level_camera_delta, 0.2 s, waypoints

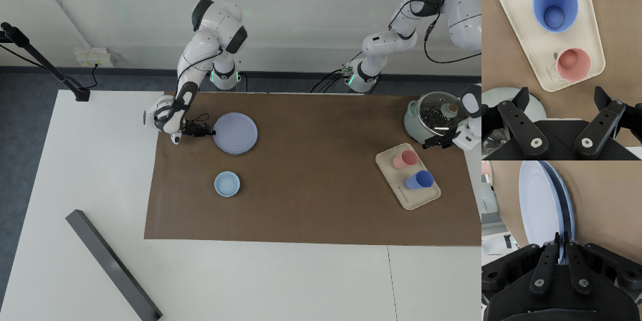R -143 1262 542, 82 58 4, -58 82 -2, 8. L 829 1091 402, -10 100 0, -99 -10 -5, 88. Camera 1300, 0 95 30, 100 0 0

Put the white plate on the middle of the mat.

R499493500500499500492 L499501499500500500500
